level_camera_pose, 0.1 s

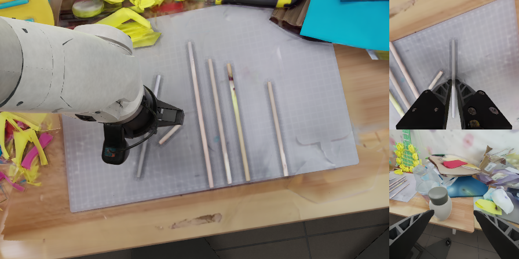R 411 708 99, -28 57 77, 94 -1 35, 82. L -197 857 215, 0 100 0, -98 0 18, 6. Camera 872, -14 96 23, 99 14 0
R603677275472557577594499535082 L451714304500600500402500518006

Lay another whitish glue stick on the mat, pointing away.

L451714304500600500402500518000
